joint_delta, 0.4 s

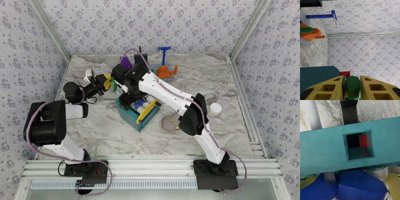R joints 55 130 133 -81 4 11, 290 80 161, 17 11 -98, 68 -73 3, 79. L joints 4 97 32 72 58 -96, 384 197 215, 60 -80 6, -5 4 100, 15. Camera -112 -3 855, 50 1 -86, 0 -100 -1

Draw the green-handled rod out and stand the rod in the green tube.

R497485493526488500500 L501499500490497505498
